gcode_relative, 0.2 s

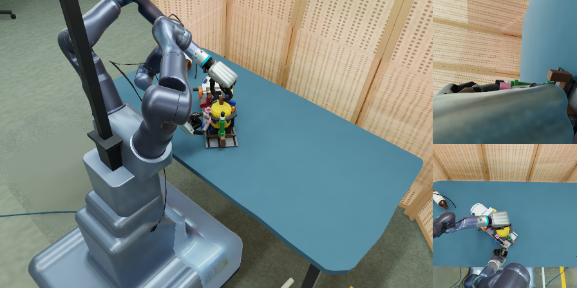R 313 -24 145, 81 -58 -2, -9 -10 -99, 14, tips -9 94 113, -27 109 145, -30 77 98, -43 78 81, -58 81 72. L 408 1 181, -23 -11 -97, 34 -94 2, 18, tips -3 93 113, 16 110 146, 17 78 90, 32 83 76, 51 85 69. Camera -399 -758 994, 52 50 -69, 70 -71 1

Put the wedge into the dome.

T1 G91 G1 X2.8 Y0.9 Z-0.5 A-0.3 B-0.2 C0.1 S0.0
T2 G91 G1 X0.0 Y0.0 Z0.0 A0.0 B0.0 C0.0 S0.0
